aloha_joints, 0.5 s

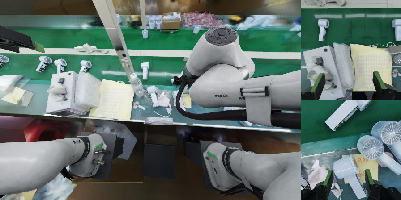R joints 32 -3 0 -151 -14 153 53, 388 -162 111, 13 -5 -99, -14 -99 3, 66. L joints 6 -62 7 -160 2 127 10, 352 451 389, 48 1 -88, 3 -100 0, 91. Camera 108 7 597, 35 5 -94, 7 -100 -3
[0.099, -1.075, 0.119, -2.789, 0.030, 2.213, 0.181, 1.00, 0.551, -0.049, -0.005, -2.642, -0.240, 2.672, 0.926, 0.73]

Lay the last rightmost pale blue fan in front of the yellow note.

[0.099, -1.075, 0.119, -2.789, 0.030, 2.213, 0.181, 1.00, 0.548, 0.229, -0.035, -2.274, -0.476, 2.488, 1.768, 0.72]
